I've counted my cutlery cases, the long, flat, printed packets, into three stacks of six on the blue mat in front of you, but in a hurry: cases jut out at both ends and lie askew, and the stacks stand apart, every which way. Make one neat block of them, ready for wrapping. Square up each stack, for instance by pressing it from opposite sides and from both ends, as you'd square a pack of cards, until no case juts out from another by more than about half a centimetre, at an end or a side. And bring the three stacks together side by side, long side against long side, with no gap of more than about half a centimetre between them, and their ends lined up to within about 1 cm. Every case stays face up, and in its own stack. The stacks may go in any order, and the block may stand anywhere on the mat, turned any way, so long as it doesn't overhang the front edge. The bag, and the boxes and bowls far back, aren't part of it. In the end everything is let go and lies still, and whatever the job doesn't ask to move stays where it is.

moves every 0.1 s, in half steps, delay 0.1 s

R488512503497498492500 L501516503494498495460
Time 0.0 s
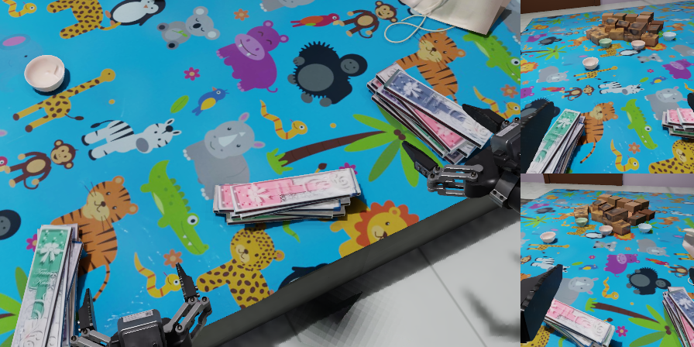C560 R558671366446525580583500556101e648650231 L466679321473530591596498529101e500644162

R474526503494494484500 L502532505487496489460
R457536506489490477500e524524574 L503544512484494483460
R449544509487486471500e522532595 L504554515481492480460
R440542509488482470500 L502560514479492479460
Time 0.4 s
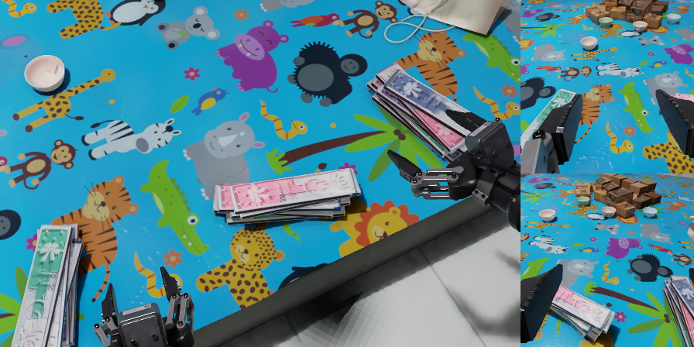C560 R552678367447537576580492559101e650653240 L466687322473542587594493533054e501648165

R442546509488484470500 L502560514477492480467
R442544509489484472500 L501560516476490481482
R442546509489482472500 L502558519478488481493e489540559
R444548510487480471500e604398825 L503560517478488481500e482536560
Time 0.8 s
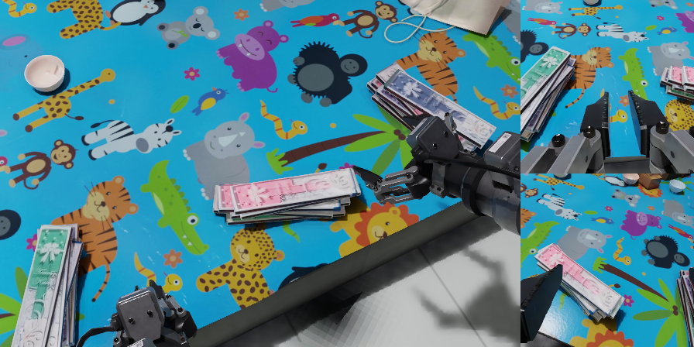C560 R543687369449553567571483568101e648660256 L467699323475559577591487540016e504655174

R450562511487476463500e563366836 L501562516477490484500
R455570514485474457500e497364793 L504562520477488482500
R462566524489474459500e452374735 L503562517477488482500e411512563
R458556526490474466500e426388684 L499562515476488486500e418510567
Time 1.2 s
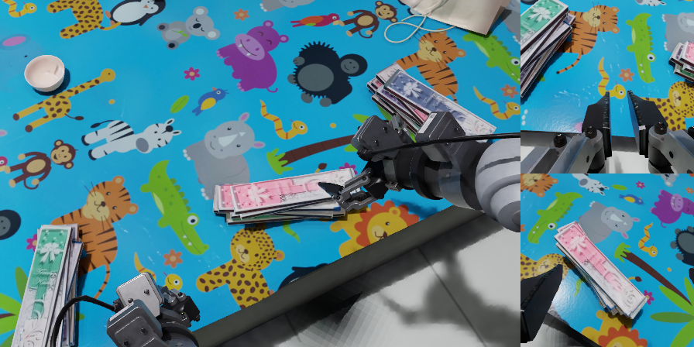C560 R529697369451571551556480581101e657640314 L468714325479576562583480552015e496662187

R454552526491476469500 L499562515475488488500
R454546526489476472500 L502562519476486486500
R451546518488476474500e392408603 L503564517476486486500e471516582
R457548528490476475500 L501564516475486488500e475512583
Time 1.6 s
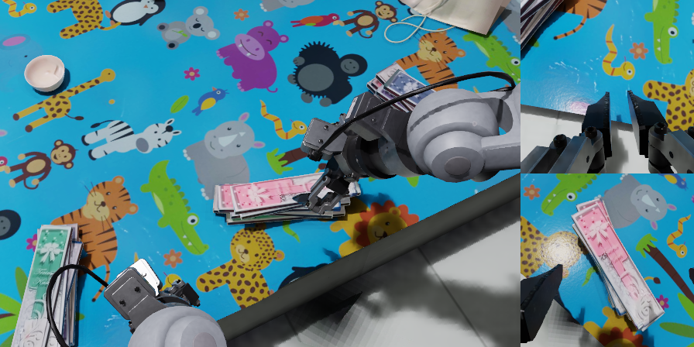C560 R520707370458583536538480590101e642623341 L468725327482586547576482562015e487665199

R454548526487476476500 L497564514472484489500
R457550528486476478500e376432549 L501566516473484487500
R461546530488478479500 L503562517477484489500e489504581
R479530530495488487500 L494540508485490495500e468492551
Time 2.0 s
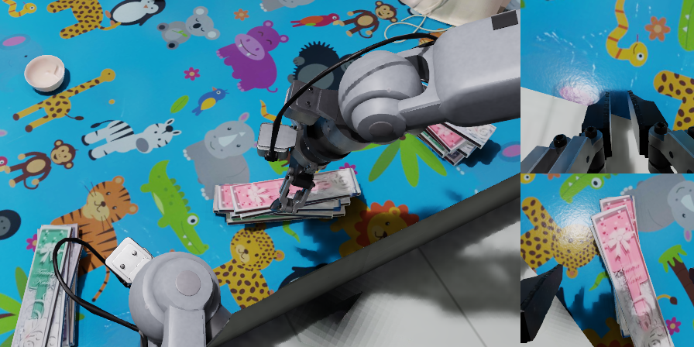C560 R509718371467593517516488598101e617608355 L470739329488596526566488575015e486668217

R482526523495490488500 L496532507487494496500
R483528512490488488500e420464508 L496534505485492495500
R478524514493488492500e415460505 L501532507487490496500e477490547
R486518524497490492500 L499526506490492497500e462484537
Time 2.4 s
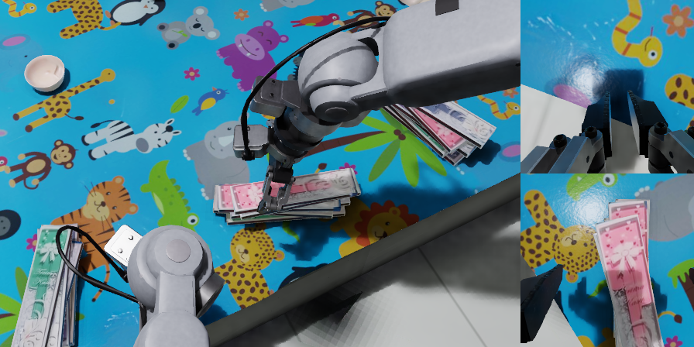C560 R503724373473596507505494600101e601604357 L470747331491598516560493580015e483667227

R496514518499494493500 L491516500493498501500
R490510511497496496500 L496514500494498499500
R490510506497496496500e455480496 L497514501492496498500e473486524
R489512508497496496500e449476495 L500514504492496498500e464482527
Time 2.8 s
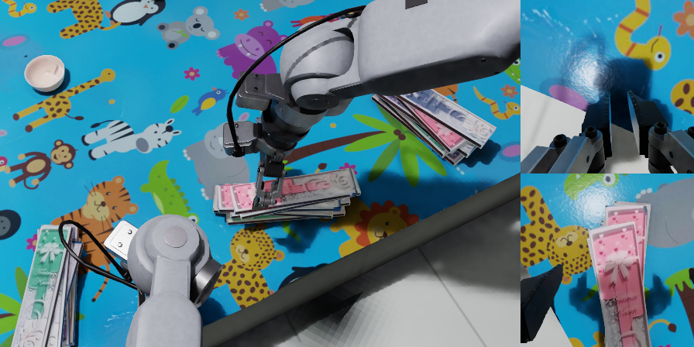C560 R501726375476597504501497600101e592601356 L470750331492599511557496582015e478665232

R491510509497494496500 L492512503495498502500
R494510513497494496500 L496514500494496499500
R493510510 L500514500495496497500e474484521
R494506504 L500506504e472484515
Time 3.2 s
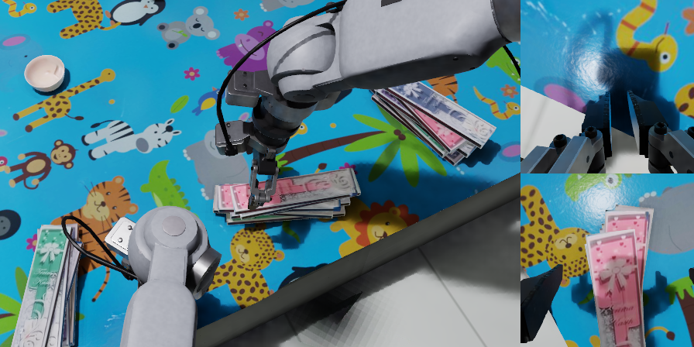C560 R499728376479598500497499600101e584599355 L470753331493600506555498584015e474663236

Re487494498 L488502501
Re489492499
hold
hold
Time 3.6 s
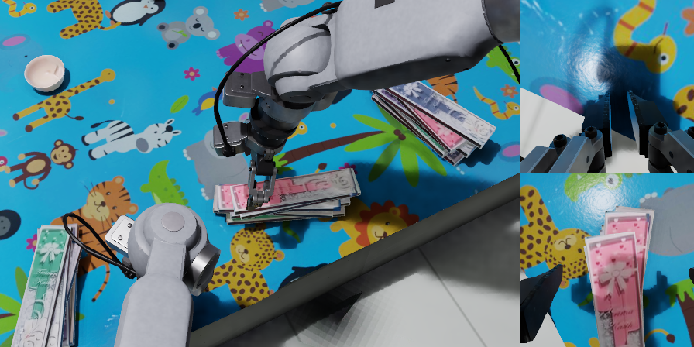C560 R499729376479598500496499600101e582598354 L470753331493600505555499584015e472661238

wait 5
L500504500
L500508500
L501510498e479488506
L503510499e474484507
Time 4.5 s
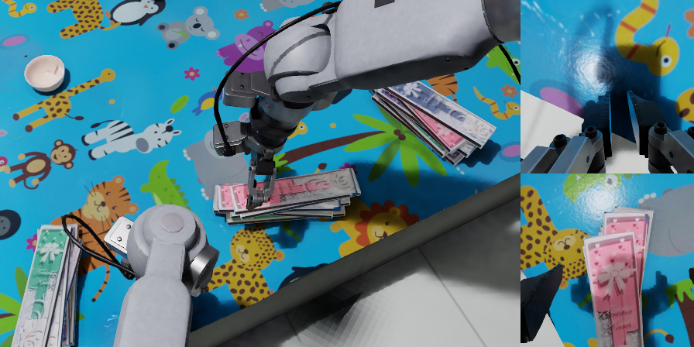C560 R499729376479598500496499600101e582598354 L469754331493600506555499584015e471661238

L496508500
L500510500
L500500500
L500500500
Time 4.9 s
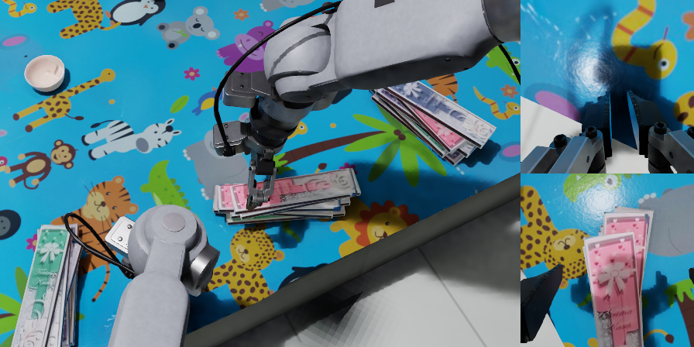C560 R499729376479598500496499600101e582598354 L469755332493600506555499584014e468659239

hold
hold
hold
hold
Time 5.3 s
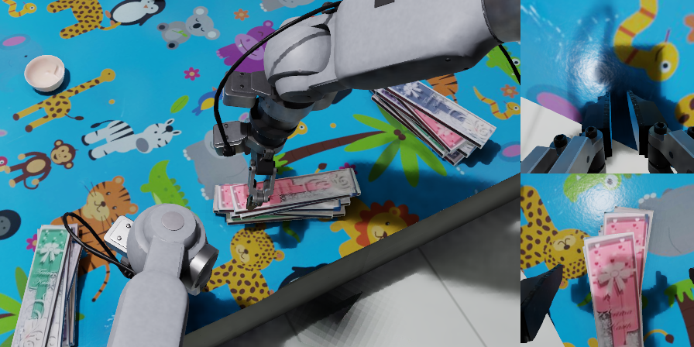C560 R499729376479598500496499600101e582599354 L469755332493600506555499584014e468659240

R500520500 L503490499501492498500
R499540497498498499500 L503480499499482497500
R504566495 L502484501500478496500
R504576500 L505492504500476496500e497496510
R506574501 L503498499498476495500e495494511
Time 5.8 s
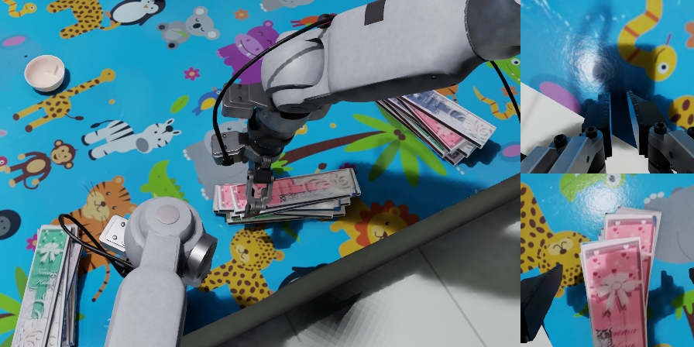C560 R498737376479598499495500600101e578604352 L470753332495600504544499590014e469659240

R506564501 L496498500497474496500
R505558503 L493498501498468495500
R505538503501500498460 L498498504499464493500
R504520502501500498460 L499500502499464493500
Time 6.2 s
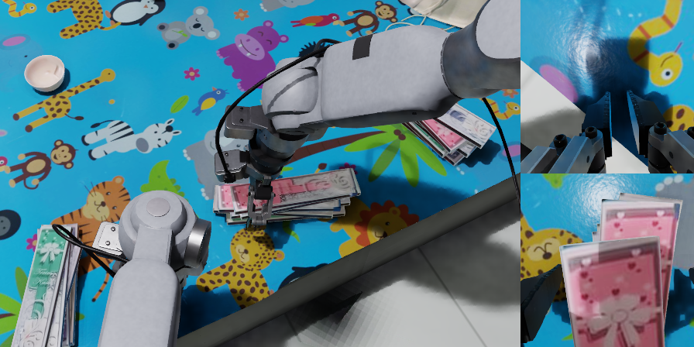C560 R498749376479598499495500600097e575614348 L470752332498600502525499597014e469659242

R501506503500500500460e508514497 L501502498497464492500e497496505
R502506501500500500471e512514499 L502502496499464493500e492494503
R504508493497504501484 L492498498500466496500
R505510494498502499492 L496498500501466494500
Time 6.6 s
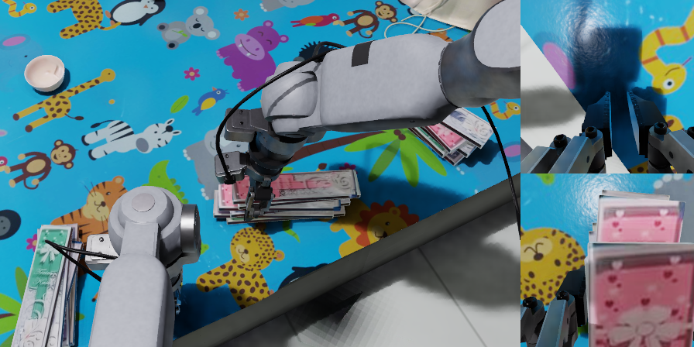C560 R498750377478598500495499600052e575617347 L470753332502600501499499600014e470659243

R509506495499500497540 L498500499500464491500
R513506495499500497540 L501502498500464491500e496498494
R540504500499500497540 L499502497501468494500e489496490
R569502505499502497523 L492502498502472496500
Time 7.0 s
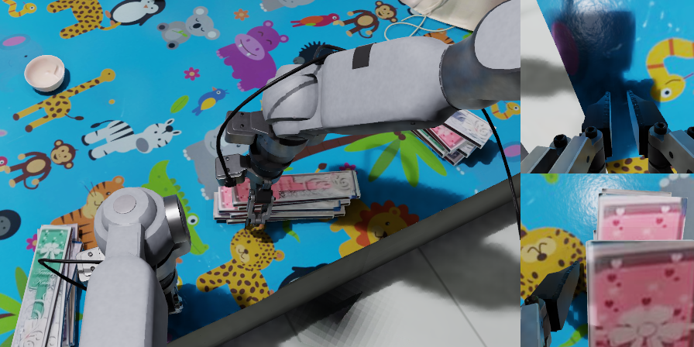C560 R499751376479598499495500600083e576617347 L471753332508600503474499596014e471660242

R571500506501500498510 L497500501502478496500
R564500496499498497500 L500500500502482496500
R564500491 L504498502502484496500e488496492
R573500500 L502498501502486496500e484492492
